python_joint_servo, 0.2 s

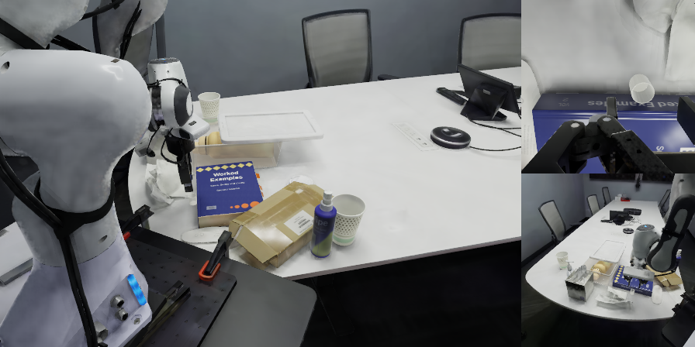R joints 22 37 -5 -137 -9 175 83, 443 139 78, 1 -3 -100, 84 54 -1, 54. Camera -231 -366 674, 76 32 -57, 39 -92 0
arm.servo_j([0.388, 0.649, -0.092, -2.399, -0.150, 3.050, 1.443])
arm.gripper.move(0.054)

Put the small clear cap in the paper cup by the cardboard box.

arm.servo_j([0.389, 0.725, -0.093, -2.359, -0.148, 3.096, 1.446])
arm.gripper.move(0.050)
